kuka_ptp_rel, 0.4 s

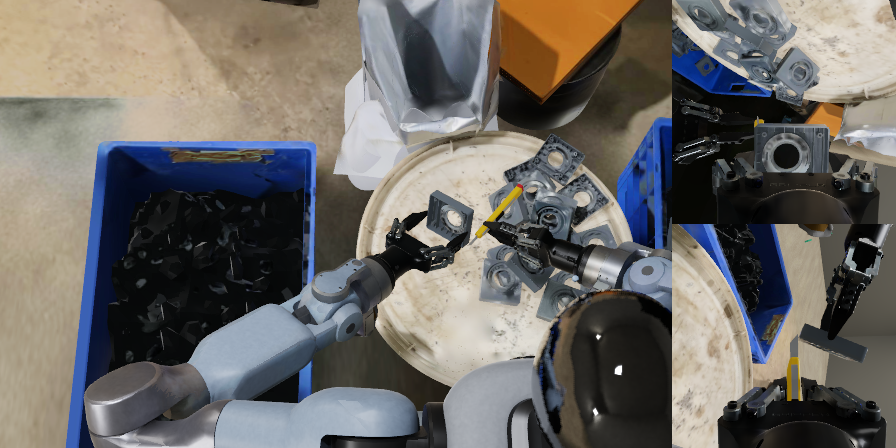R joints -2 31 -76 106 -30 -1 17, 431 -14 207, 49 81 -33, 22 26 94, 16. L joints 39 -24 33 -117 110 3 5, 429 63 233, 63 -68 -37, 60 74 -31, 80. Camera -153 253 1718, 36 0 -93, 0 -100 0

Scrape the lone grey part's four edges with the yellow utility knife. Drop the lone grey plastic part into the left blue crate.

R: PTP_REL {A1 -2.04, A2 -0.30, A3 1.59, A4 -0.47, A5 -1.13, A6 0.50, A7 0.23}
R: GRIP(0.0)
L: PTP_REL {A1 -0.04, A2 0.01, A3 0.01, A4 0.09, A5 -0.06, A6 -0.06, A7 -0.08}
L: GRIP(40.0)
